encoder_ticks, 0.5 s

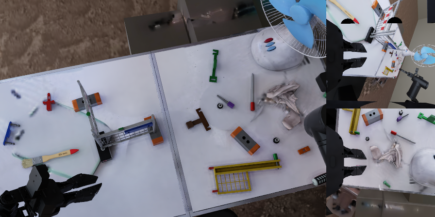R joints 7 -36 -13 -101 58 89 96, 282 -551 52, 7 -2 -100, -1 -100 2, 26. L joints -62 77 -100 -107 55 4 -35, 334 168 103, 8 -77 -63, -93 -28 22, 20. Camera 150 21 1112, 32 -11 -94, -33 -94 0
2125,1640,1900,895,2713,3063,3142,26,1338,2926,910,826,2672,2092,1645,20

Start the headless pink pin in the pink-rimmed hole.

2084,1612,1917,977,2719,3065,3178,26,1338,2926,910,826,2672,2092,1645,21
